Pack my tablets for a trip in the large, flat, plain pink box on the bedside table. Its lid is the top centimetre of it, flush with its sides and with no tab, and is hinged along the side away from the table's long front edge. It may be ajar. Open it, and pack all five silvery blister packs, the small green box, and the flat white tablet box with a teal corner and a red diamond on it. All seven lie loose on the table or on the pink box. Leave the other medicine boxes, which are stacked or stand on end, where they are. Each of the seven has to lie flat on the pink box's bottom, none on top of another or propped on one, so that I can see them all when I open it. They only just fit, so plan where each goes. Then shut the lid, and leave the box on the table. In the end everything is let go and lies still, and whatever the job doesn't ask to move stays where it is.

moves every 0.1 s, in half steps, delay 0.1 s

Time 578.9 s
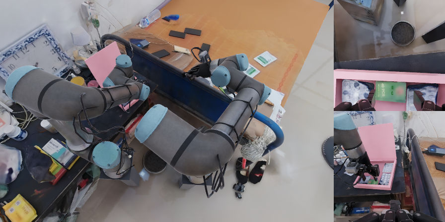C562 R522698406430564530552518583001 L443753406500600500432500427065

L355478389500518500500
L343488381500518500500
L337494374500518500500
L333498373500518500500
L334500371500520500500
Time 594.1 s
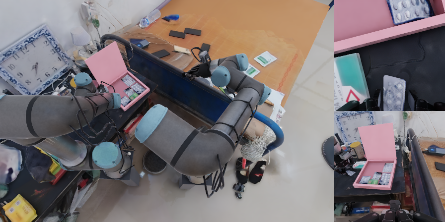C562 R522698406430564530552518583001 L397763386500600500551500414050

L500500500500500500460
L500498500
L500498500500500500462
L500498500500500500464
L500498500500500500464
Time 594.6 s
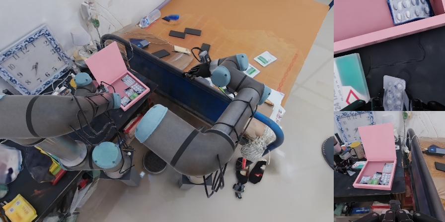C562 R522698406430564530552518583001 L397763386500600500551500414036

L499498502500500500464
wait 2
L499472502
L499446502
L515428524502518501490
L531418549503536499490
L549434577506564500490
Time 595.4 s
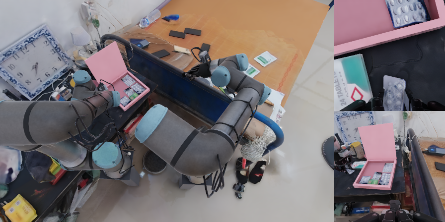C562 R522698406430564530552518583001 L398756387500600500548500412036

L563452599507586498490
L574470615509600499490
L582484627511610498490
L587492633511614498490
L591496638511616498490
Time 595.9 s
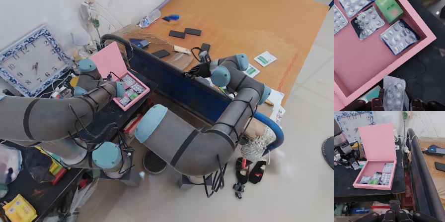C562 R522698406430564530552518583001 L407750402501600504508504400036

L590498640511618498490
L592498641511618500490
L581500624511604500490
L571500606509590499490
L550502573506564500490
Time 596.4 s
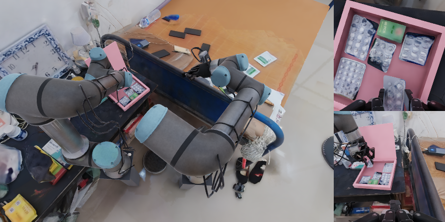C562 R522698406430564530552518583001 L420749422506600508451510414036

L533502546504540499490
L518502526503522499490
L509502512502510501490
L504502506
hold
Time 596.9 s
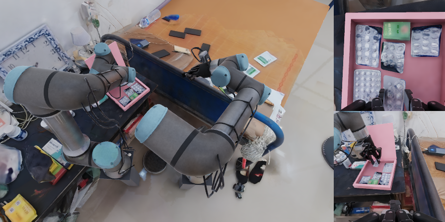C562 R522698406430564530552518583001 L425749429508599509433512427036

hold
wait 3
L499510502
L499518502
L500536506
L500552506498498499490
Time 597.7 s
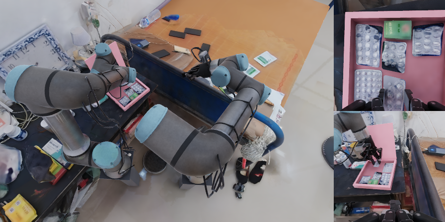C562 R522698406430564530552518583001 L425751430508599509433512427036

L500558506
L501558504
L501546503
L502534501
L501522498
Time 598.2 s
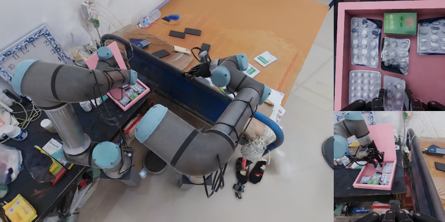C562 R522698406430564530552518583001 L425759431508599509433511427036

L501514498
L501508498
L501504498
hold
hold
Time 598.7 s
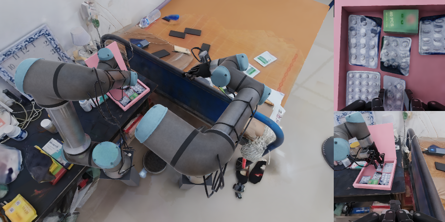C562 R522698406430564530552518583001 L425760431508599508433511426036

hold
L499500497500500500514
L499500497500500500509
L500500500500500500509
L500498500501500498509
L499498502501500498509
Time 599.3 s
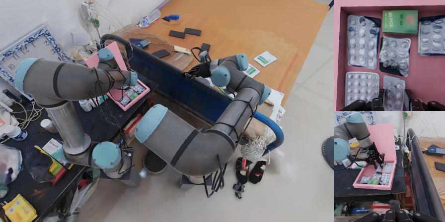C562 R522698406430564530552518583001 L425760431508599508433511426047

hold
hold
hold
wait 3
L499472497
L498444495
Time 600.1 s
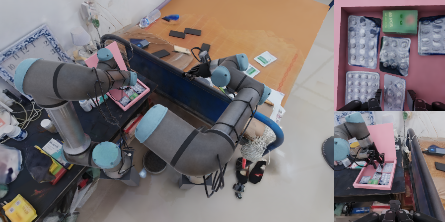C562 R522698406430564530552518583001 L425760431509599508433512426045

L483398483
L471360475
L457368466501526504540
L449388459500552506540
L440418453499578508540
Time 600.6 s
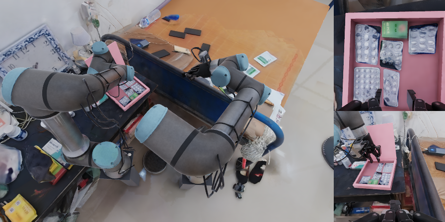C562 R522698406430564530552518583001 L422745429508599508431512429045

L433442451499598508540
L426458446499610508532
L420470444499616508518
L415476440499618508500
L414480438500620511500
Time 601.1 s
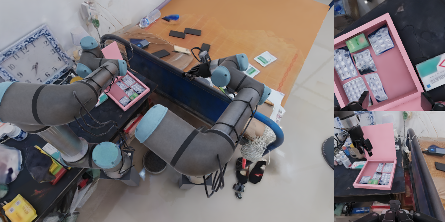C562 R522698406430564530552518583001 L412736421507600504405508470086

L413484440500620511500
L417488441500620511500
L425498444499620510500
L430504447499620510500
L435542451499600508500
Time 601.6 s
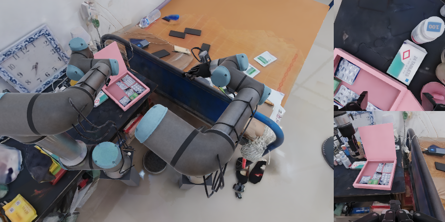C562 R522698406430564530552518583001 L400734413504600501405503532088

L438578455497582508500
L454602467498556506500
L470616477499538504500
L483592483499522502500
L491564488499512502500
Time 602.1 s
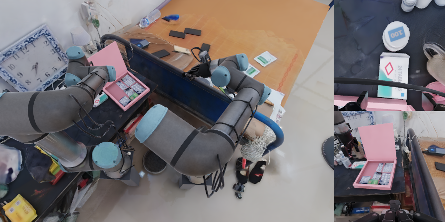C562 R522698406430564530552518583001 L391746408500600500426500568088

L496538492498506499500
L498520495
L499512496
L499508496
L501504496
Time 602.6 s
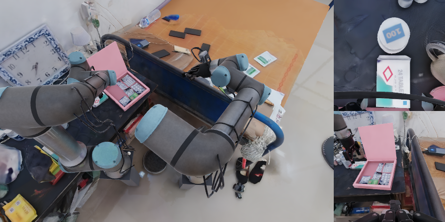C562 R522698406430564530552518583001 L391750407500600500428500570088

L501502498
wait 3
L500512500
L499526502
L499548502
L500566500
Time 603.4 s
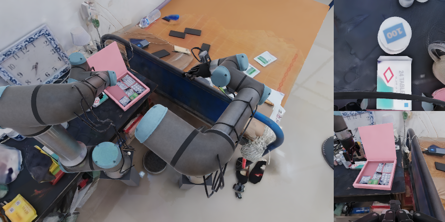C562 R522698406430564530552518583001 L391752407501600499428501570088

L500572500
L500570500
L500556500
L500542500
L500528500
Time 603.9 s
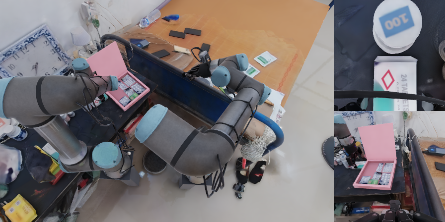C562 R522698406430564530552518583001 L391762407501600499428501570088

L500516500
L499508502
L499504502
hold
hold
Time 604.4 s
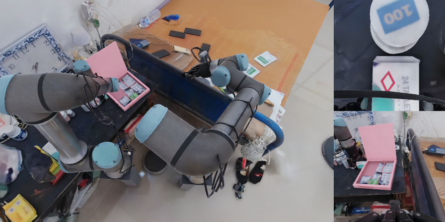C562 R522698406430564530552518583001 L391764407501600499428501570088

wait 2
L500498500502498501460
L500496500502498501460
L498496499501498503460
L500494500
L500494500500500500460
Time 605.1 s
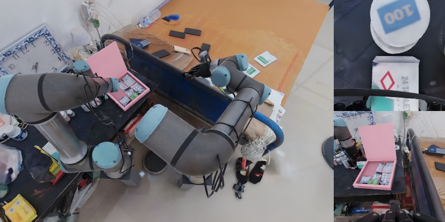C562 R522698406430564530552518583001 L391764407500600500428500569069

L500496500500500500460
L501496498500502500460
L500496500500502500460
hold
hold
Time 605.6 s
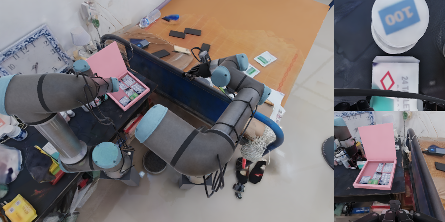C562 R522698406430564530552518583001 L391764407500600500428500569069

hold
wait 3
L503478499
L503454497
L519420494500492500490
L532392492499484502490
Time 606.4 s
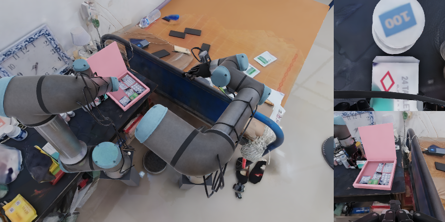C562 R522698406430564530552518583001 L391760406500600500428500569069

L566406500501458504490
L595430508499434508490
L591458518500414511490
L579480522500402513490
L563492527499396515490
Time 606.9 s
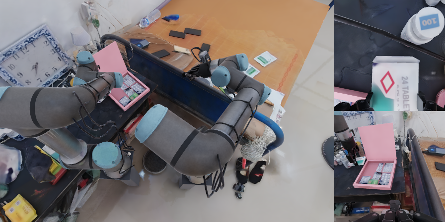C562 R522698406430564530552518583001 L400749407497600500414498550069

L551498531499392515490
L545502535499392515490
L542506536499390515490
L541508540501390515490
L540508542501390515490
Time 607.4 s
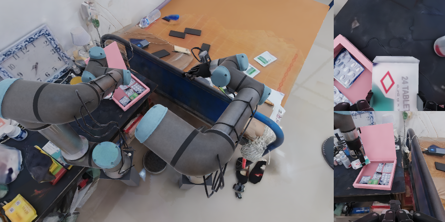C562 R522698406430564530552518583001 L409748413491599495401490491069

L540508542501390515490
L542508543499390515490
L536508536500404513490
L531508532498418512490
L522506523499444508490
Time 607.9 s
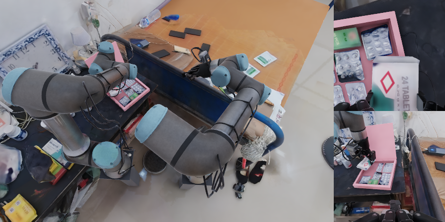C562 R522698406430564530552518583001 L415749419488599489421484441069

L514504514498464506490
L508504507499482502490
L506502502499490502490
L502502501
hold
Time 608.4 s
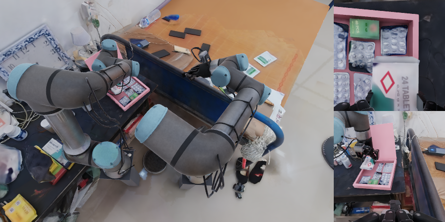C562 R522698406430564530552518583001 L416749421487598487431482430069

hold
hold
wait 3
L496508501
L493516502
L487534502
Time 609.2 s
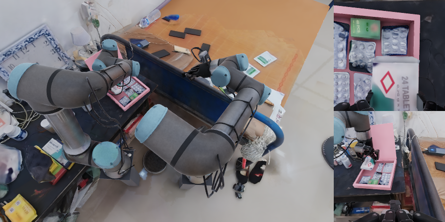C562 R522698406430564530552518583001 L416750421487598487432481429069

L483548500
L484552498
L486552497
L489542496
L493532495
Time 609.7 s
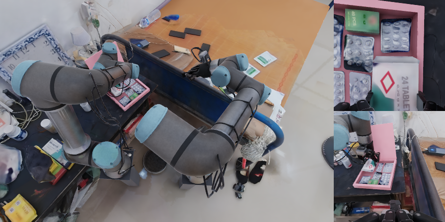C562 R522698406430564530552518583001 L415756421487598487432481429069

L495520496
L497512497
L497506497
L499504497
hold
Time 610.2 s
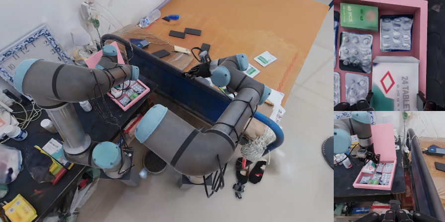C562 R522698406430564530552518583001 L414759421487598487432481429069

hold
hold
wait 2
L500498500500502500514
L500498500500502500513
L500498500500502500513
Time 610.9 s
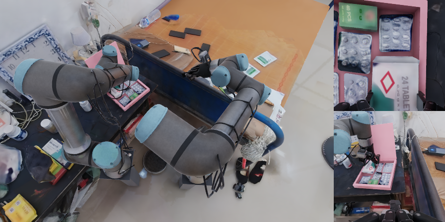C562 R522698406430564530552518583001 L414759420487598487432481429069

L500498500500500500513
L500498500500500500512
hold
hold
hold
